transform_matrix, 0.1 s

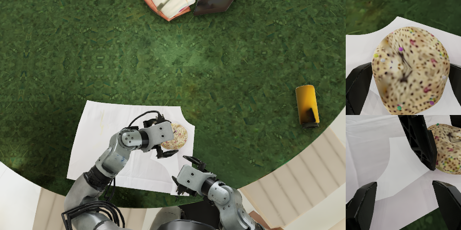R 193 75 26, 30 77 -56, 94 -34 5, 59. L 277 118 18, 27 -61 -74, -91 -40 0, 80. Camera 181 13 849, 19 13 -97, 18 -98 -10
right matrix: 0.153 0.940 0.305 0.193 0.542 -0.337 0.770 0.075 0.827 0.047 -0.561 0.026; gripper: 0.059
left matrix: 0.300 -0.914 0.271 0.277 -0.677 -0.405 -0.615 0.118 0.672 0.001 -0.741 0.018; gripper: 0.080

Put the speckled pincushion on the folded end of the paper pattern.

right matrix: 0.165 0.932 0.322 0.196 0.541 -0.358 0.761 0.057 0.825 0.049 -0.563 0.043; gripper: 0.082
left matrix: 0.299 -0.914 0.275 0.271 -0.681 -0.406 -0.610 0.133 0.669 -0.005 -0.743 0.039; gripper: 0.082
